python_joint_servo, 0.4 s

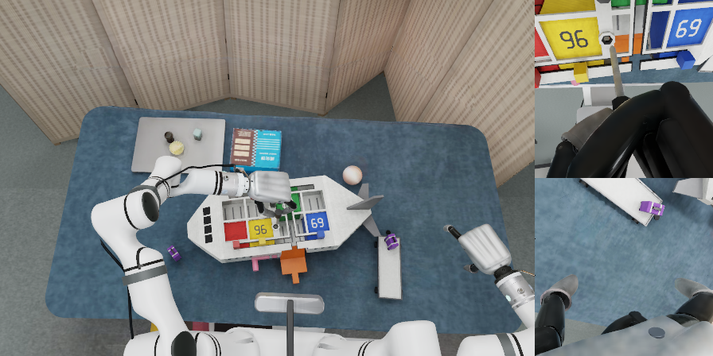R joints 7 -44 -3 -80 -110 85 6, 278 -441 246, 22 13 -97, 83 49 26, 98, tips 2 71 144, -5 159 145, -14 80 85, -30 80 74, -46 82 67. L joints -82 -68 13 -68 120 67 -47, 353 22 255, -48 -22 -85, 15 -97 17, 18, tips 7 98 119, 27 115 142, 22 86 74, 40 82 70, 57 84 61. Camera -16 50 1337, 40 0 -92, 3 -100 1
right.servo_j([0.117, -0.775, -0.060, -1.400, -1.928, 1.489, 0.096])
right.gripper.move(0.098)
right.move_thumb(0.002, 0.071, 0.144)
right.move_index(-0.005, 0.159, 0.145)
right.move_middle(-0.014, 0.080, 0.085)
right.move_ring(-0.030, 0.080, 0.074)
right.move_little(-0.046, 0.082, 0.067)
left.servo_j([-1.435, -1.194, 0.230, -1.192, 2.099, 1.167, -0.812])
left.gripper.move(0.018)
left.move_thumb(0.007, 0.098, 0.119)
left.move_index(0.027, 0.115, 0.142)
left.move_middle(0.022, 0.086, 0.074)
left.move_ring(0.040, 0.082, 0.070)
left.move_little(0.057, 0.084, 0.061)

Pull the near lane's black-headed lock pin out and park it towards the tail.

left.servo_j([-1.646, -1.102, 0.023, -1.530, 1.609, 0.578, -0.496])
left.gripper.move(0.000)
